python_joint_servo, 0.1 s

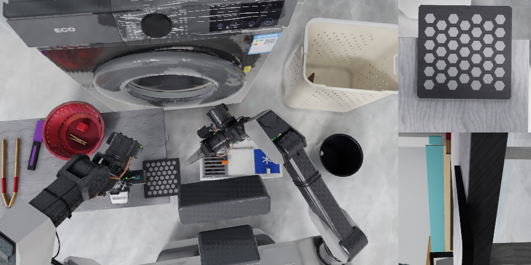R joints 32 145 -88 2 72 10, 272 49 404, -45 89 -11, 5 -10 -99, 31. L joints -37 85 -69 55 12 59, 237 219 575, 0 0 -100, -100 5 0, 78. Camera 196 25 1400, 17 -2 -99, -14 -99 0
right.servo_j([0.556, 2.526, -1.538, 0.032, 1.261, 0.175])
right.gripper.move(0.031)
left.servo_j([-0.647, 1.486, -1.209, 0.956, 0.217, 1.038])
left.gripper.move(0.078)

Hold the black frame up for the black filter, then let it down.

right.gripper.move(0.032)
left.servo_j([-0.665, 1.482, -1.235, 0.982, 0.232, 1.026])
